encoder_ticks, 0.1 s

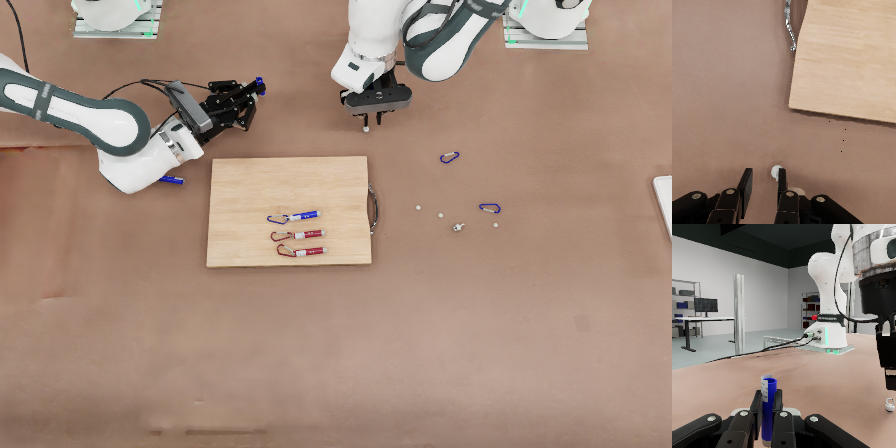R joints -47 78 58 -130 14 127 -132, 256 -146 88, -64 77 0, 77 64 0, 13. L joints -21 21 -33 -132 37 148 -93, 310 97 54, 15 3 -99, 13 -99 -1, 25. Camera 872 23 1030, -32 0 -95, -1 100 0
1513,2933,2708,565,2212,3491,552,13,1805,2291,1671,547,2464,3736,991,25

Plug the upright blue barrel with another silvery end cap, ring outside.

1513,2933,2708,565,2212,3491,552,0,1805,2342,1671,576,2456,3744,999,25
